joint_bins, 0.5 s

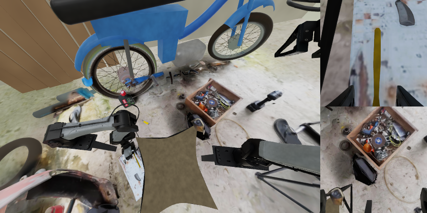R joints -14 76 99 -84 -6 -11, 272 -450 751, 48 -1 -88, -3 -100 0, 98. L joints -68 191 53 65 43 64, -33 174 109, -55 -46 -70, -65 76 1, 44. Camera -43 -76 937, 49 9 -87, 10 -99 -5

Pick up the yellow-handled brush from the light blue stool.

128 128 128 128 128 128 255 128 128 128 128 128 128 111
